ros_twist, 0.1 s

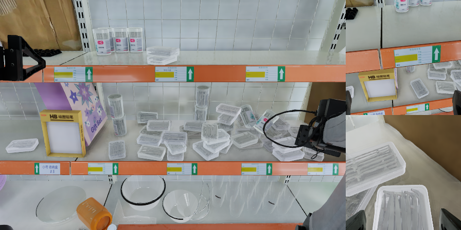R 344 -507 49, 70 -48 -53, -57 -82 0, 69. L 174 263 350, 93 -16 -33, -17 -99 0, 97. Camera -215 -20 438, 89 -2 -46, -2 -100 0

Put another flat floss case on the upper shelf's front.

right_twist: {linear: {x: -0.008, y: 0.014, z: -0.013}, angular: {x: 0.02, y: 0.01, z: 0.02}}
right_gripper: {position: 0.044}
left_twist: {linear: {x: 0.000, y: 0.000, z: 0.000}, angular: {x: 0.00, y: 0.00, z: 0.00}}
left_gripper: {position: 0.098}
